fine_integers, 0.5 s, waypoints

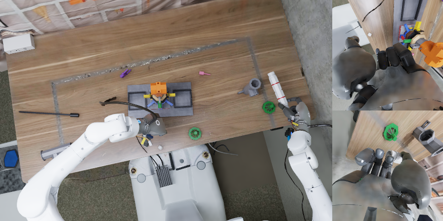R 417 -556 117, 51 29 -81, -15 96 25, 32, tips -50 -138 239, -48 -182 239, -11 -127 172, 11 -127 167, 23 -134 139. L 379 62 197, -5 34 -94, 43 -84 -33, 61, tips -80 130 220, -80 204 221, -32 148 127, -13 151 125, 2 166 111. Camera 290 20 1384, 16 -3 -99, -21 -98 0
41720,-55565,11688,-1000,25620,3781,3173,-4973,-13823,23916,-4836,-18241,23912,-1075,-12721,17246,1071,-12661,16669,2283,-13390,13942,37934,6169,19689,-27157,-6332,-350,6067,-8022,13001,22024,-8006,20442,22145,-3200,14792,12739,-1306,15067,12541,193,16576,11126

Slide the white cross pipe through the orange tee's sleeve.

45912,-44771,19789,-6763,24356,8937,0,-4974,-13821,23917,-4836,-18241,23912,-1075,-12721,17246,1071,-12661,16669,2283,-13390,13941,37936,6173,19686,-27151,-6336,-354,6276,-7995,13063,22029,-8001,20431,22146,-3200,14792,12738,-1308,15074,12531,192,16578,11125
